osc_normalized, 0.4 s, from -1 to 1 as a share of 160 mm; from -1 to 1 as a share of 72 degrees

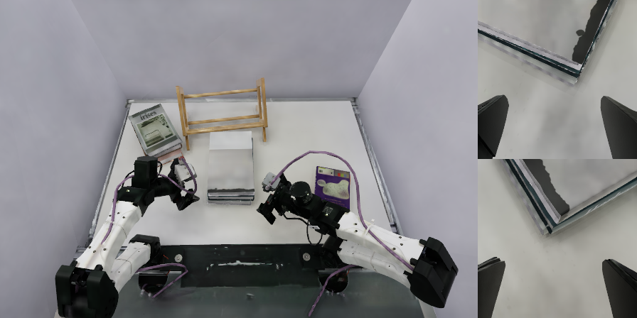R 180 -85 120, 51 71 -48, 84 -53 11, 85. L 215 170 140, 39 -76 -52, -90 -43 -6, 85. Camera -171 8 956, 52 0 -85, -1 -100 0

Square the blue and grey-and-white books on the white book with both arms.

[-0.204, -0.017, 0.119, 0.122, -0.074, -0.231, -0.99, -0.164, 0.026, 0.122, -0.073, -0.039, 0.152, -0.99]
